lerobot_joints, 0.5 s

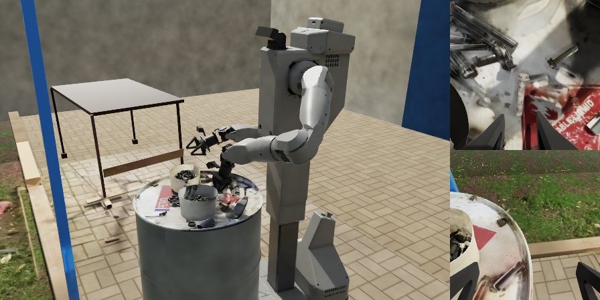R joints 30 -4 -3 126 -4 -25 1, 451 -250 142, 94 0 -33, 0 -100 2, 89. L joints 58 52 -99 -117 66 54 -18, 412 81 50, 22 -21 -95, -90 -41 -12, 29. Camera 979 1692 875, -33 -88 -34, -94 35 0
{"right_j1.pos": 30.0, "right_j2.pos": -4.0, "right_j3.pos": -2.8, "right_j4.pos": 125.8, "right_j5.pos": -3.5, "right_j6.pos": -25.3, "right_j7.pos": 0.9, "right_grip.pos": 99, "left_j1.pos": 58.3, "left_j2.pos": 51.6, "left_j3.pos": -99.0, "left_j4.pos": -117.4, "left_j5.pos": 65.5, "left_j6.pos": 54.2, "left_j7.pos": -17.7, "left_grip.pos": 33}

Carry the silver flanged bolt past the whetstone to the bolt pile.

{"right_j1.pos": 30.0, "right_j2.pos": -4.0, "right_j3.pos": -2.8, "right_j4.pos": 125.8, "right_j5.pos": -3.5, "right_j6.pos": -25.3, "right_j7.pos": 0.9, "right_grip.pos": 99, "left_j1.pos": 60.2, "left_j2.pos": 50.0, "left_j3.pos": -100.1, "left_j4.pos": -115.4, "left_j5.pos": 66.0, "left_j6.pos": 54.4, "left_j7.pos": -17.3, "left_grip.pos": 33}
